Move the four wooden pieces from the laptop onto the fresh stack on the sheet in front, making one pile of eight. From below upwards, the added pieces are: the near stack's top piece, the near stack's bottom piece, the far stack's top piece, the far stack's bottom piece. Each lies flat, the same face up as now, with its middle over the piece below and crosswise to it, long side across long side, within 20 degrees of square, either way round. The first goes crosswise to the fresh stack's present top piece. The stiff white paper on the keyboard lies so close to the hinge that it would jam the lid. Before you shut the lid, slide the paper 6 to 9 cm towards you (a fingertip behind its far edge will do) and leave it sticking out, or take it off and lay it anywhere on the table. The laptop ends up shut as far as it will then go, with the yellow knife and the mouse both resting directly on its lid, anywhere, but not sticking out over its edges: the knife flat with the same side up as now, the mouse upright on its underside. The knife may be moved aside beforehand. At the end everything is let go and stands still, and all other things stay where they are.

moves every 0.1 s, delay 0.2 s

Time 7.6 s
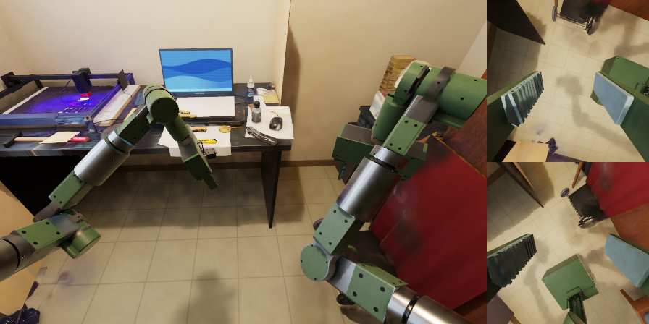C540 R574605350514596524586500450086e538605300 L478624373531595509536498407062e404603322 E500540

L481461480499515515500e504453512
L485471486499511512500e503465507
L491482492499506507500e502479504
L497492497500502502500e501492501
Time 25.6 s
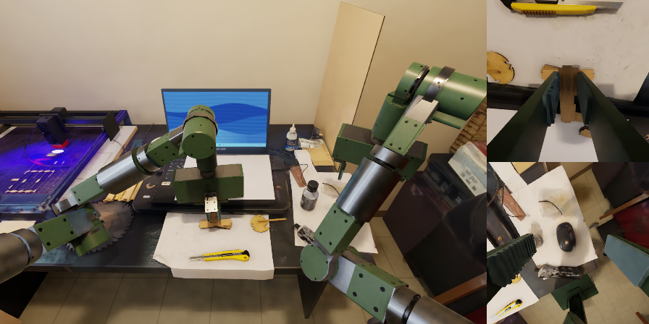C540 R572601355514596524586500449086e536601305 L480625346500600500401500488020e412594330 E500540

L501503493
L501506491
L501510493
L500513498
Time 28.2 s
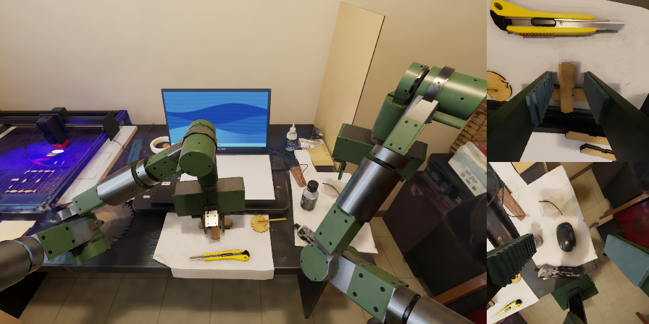C540 R572601355514596524586500449086e536601305 L481628341500600499401500489037e412598328 E500540

L501497500
hold
hold
L500499501500498500500e499499500
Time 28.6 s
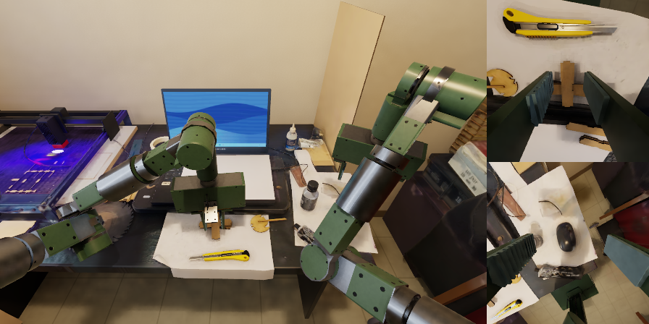C540 R572601355514596524586500449086e536601305 L481625340500600500401500489037e413597328 E500540

L499499505500493500500e499498501
L498500510500486500500e498498501
L498499514500480500500e498496502
L497499517500475500500e498495502
L496499520500471500500e498495502
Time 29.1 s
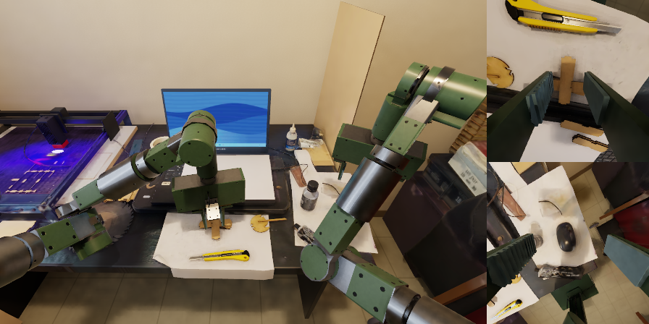C540 R572601355514596524586500449086e536601305 L480625343500600499403499474037e412596329 E500540

L495499522500469500500e497494502
L494499523501467500500e497493503
L494499523501467500500e497493503
L493499523500469500500e498493503
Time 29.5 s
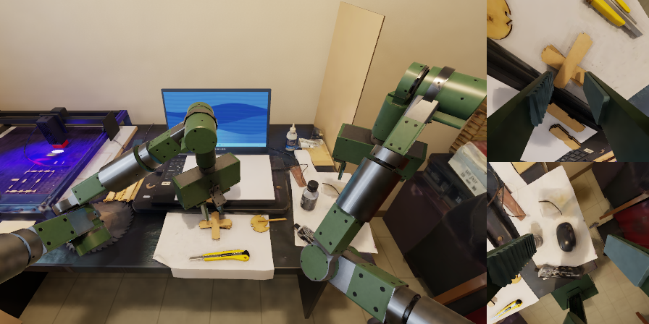C540 R572601355514596524586500449086e536601305 L479625351500600499424499435037e411594330 E500540

L493498521500470500500e498494502
L494498518500473500500e498494502
L494499515500478500500e498495502
L495499511500484500500e498497501
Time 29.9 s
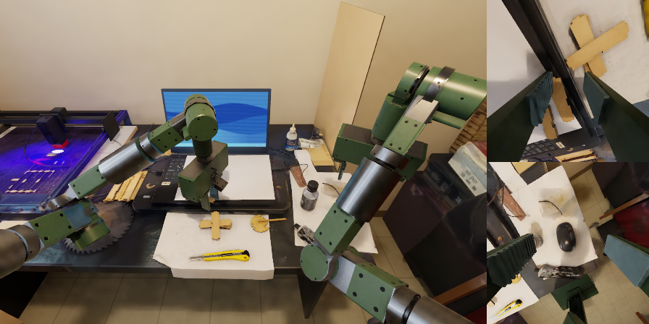C540 R572601355514596524586500449086e536601305 L476625360499600499462499408037e410592331 E500540

L497499507500491500500e499498501
L499499503500496500500e500499500
hold
hold
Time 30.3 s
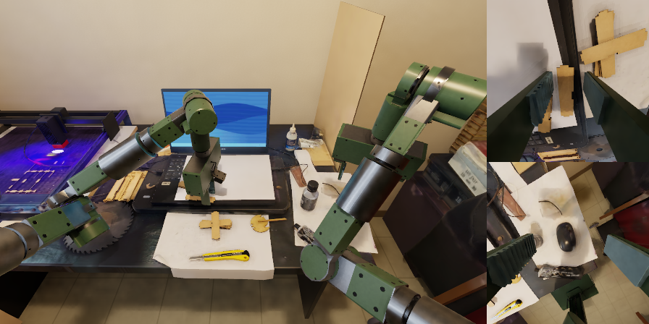C540 R572601355514596524586500449086e536601305 L474625364499600499480499402037e410591331 E500540

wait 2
L500502500
L499503500
L499504500
L499504501
L499504501500499500500
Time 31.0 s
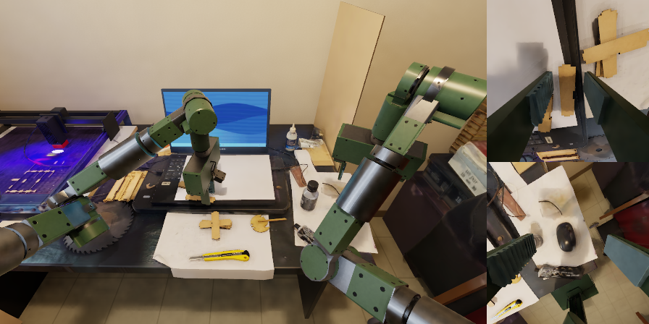C540 R572601355514596524586500449086e536601305 L474625365500600500482500402037e410591331 E500540

L499504500
L500505500
L500502500
hold
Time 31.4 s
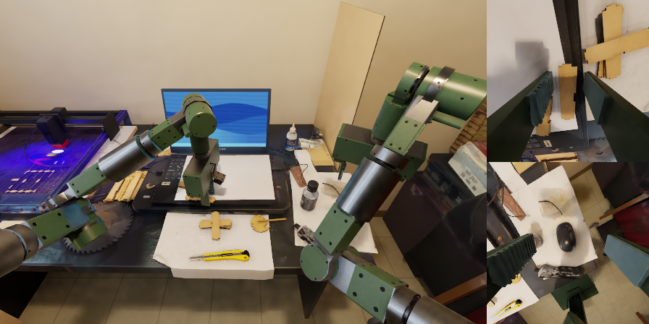C540 R572601355514596524586500449086e536601305 L474627365500600500482500402037e409592331 E500540

hold
hold
L500500500500499500477
L500500500500499500477
L500500500500500500491
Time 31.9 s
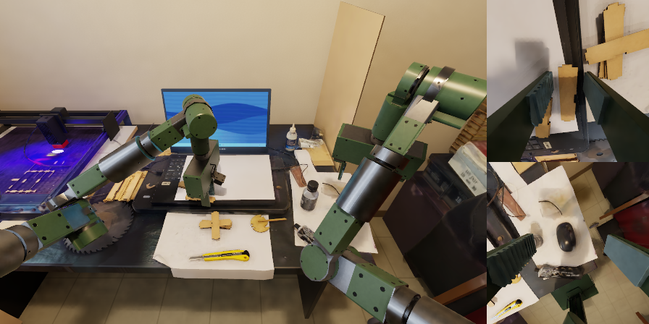C540 R572601355514596524586500449086e536601305 L474627365500600500483500402030e409592330 E500540

L500500500500500500494
L500499500500500500494
L500499500500500500494
L500494500500500500504
L500488500
L500491500
L500496500
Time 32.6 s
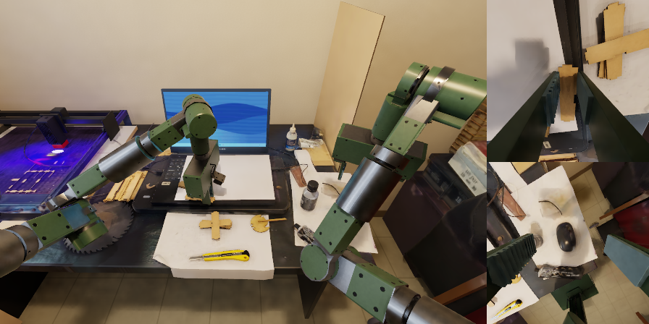C540 R572601355514596524586500449086e536601305 L474627365499600500483499401021e409592331 E500540

hold
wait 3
L501500498500499500500e499501500
L502501491500496500500e499502499
L503501483500492500500e497505498
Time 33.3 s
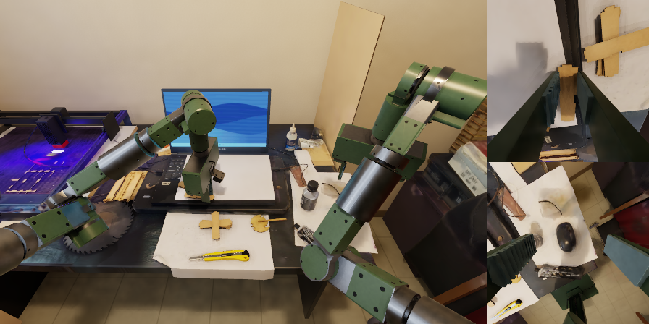C540 R572601355514596524586500449086e536601305 L474625365500600500483500401021e409591331 E500540

L503502477500489500500e496506497
L503503473500489500500e496507497
L503504472500489500500e496508497
L501504474500490500500e496507497
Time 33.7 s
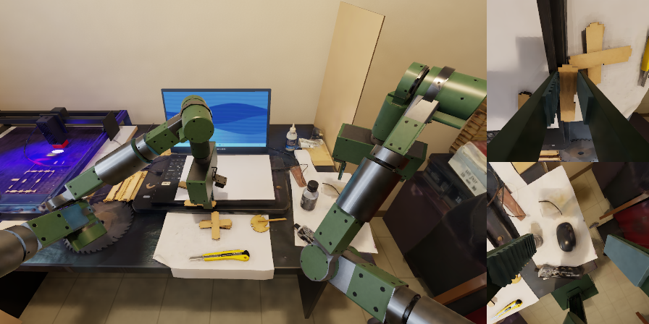C540 R572601355514596524586500449086e536601305 L475625359500600500495500400021e409592330 E500540

L500503479500492500500e497505498
L500501487500495500500e498503499
L500500494e500501499
hold
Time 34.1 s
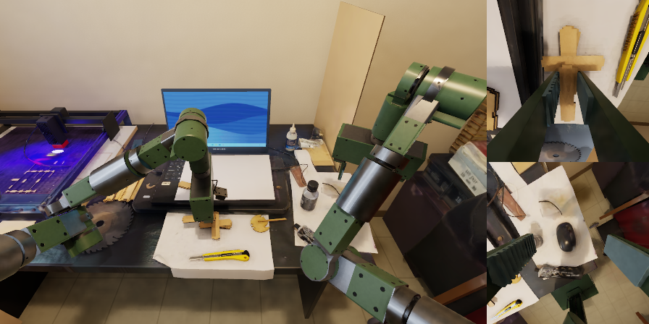C540 R572601355514596524586500449086e536601305 L476626348500600500511500401021e407595329 E500540

hold
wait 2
L506501502
L511502502
L514502502
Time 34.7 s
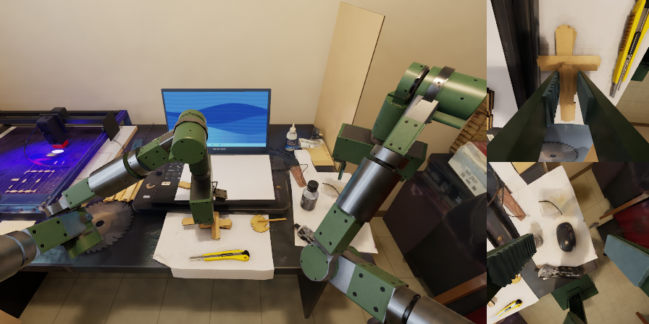C540 R572601355514596524586500449086e536601305 L476627347500600500512500401021e407596329 E500540

L514502502
L511501502
L510502502
L512503502e514504497
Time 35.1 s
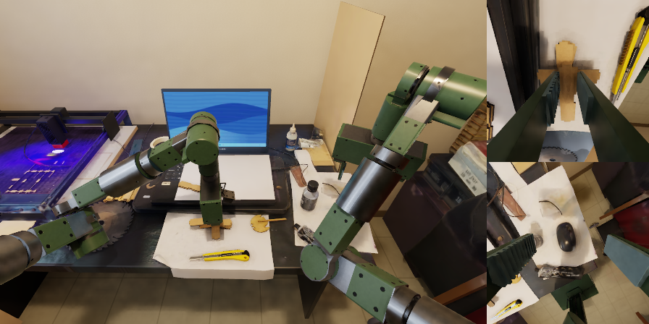C540 R572601355514596524586500449086e536601305 L481628348499600500512500401021e411596329 E500540

L512503502e515505496
L509503500
L504504500
L501506500
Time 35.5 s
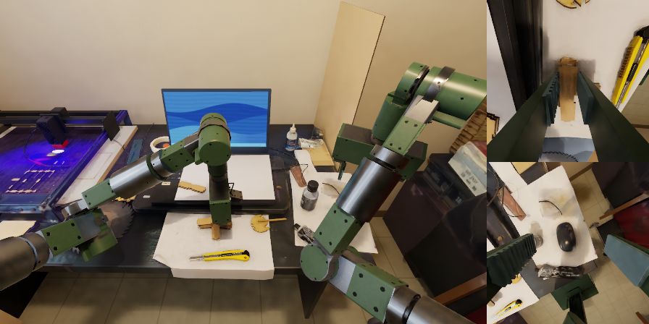C540 R572601355514596524586500449086e536601305 L486629349500600500512500401021e416596328 E500540

L500505500
L500504500
L500503501e504506496
L500503500e504507496
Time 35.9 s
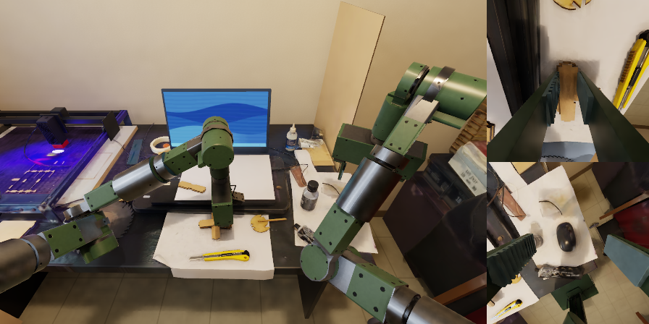C540 R572601355514596524586500449086e536601305 L486631348500600500512500401021e417597328 E500540

L501502499
hold
L500500500499500500516
L500499500500500500516
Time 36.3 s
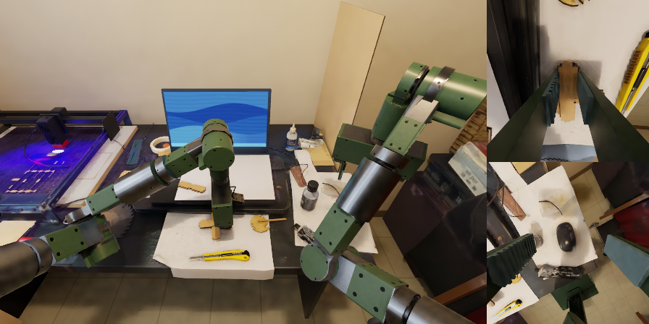C540 R572601355514596524586500449086e536601305 L486632349500600500512500401021e417599327 E500540

L500499500500500500507
hold
hold
hold
